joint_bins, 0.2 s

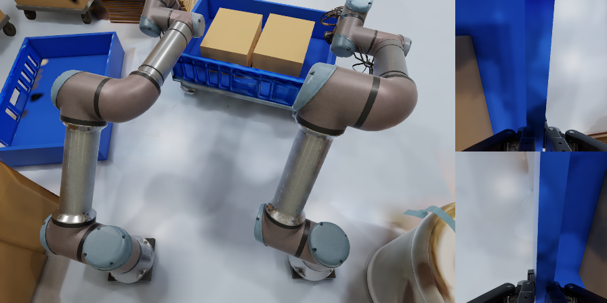R joints 67 -58 76 -133 -88 -3, 793 -487 222, 41 -13 -90, 32 95 1, 9. L joints 72 -40 45 -120 -91 2, 917 155 222, 41 -14 -90, 33 95 0, 10. Camera -150 -43 1012, 49 1 -87, -1 -100 -2

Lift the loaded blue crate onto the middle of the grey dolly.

126 123 137 123 128 129 0 128 128 128 129 126 131 0
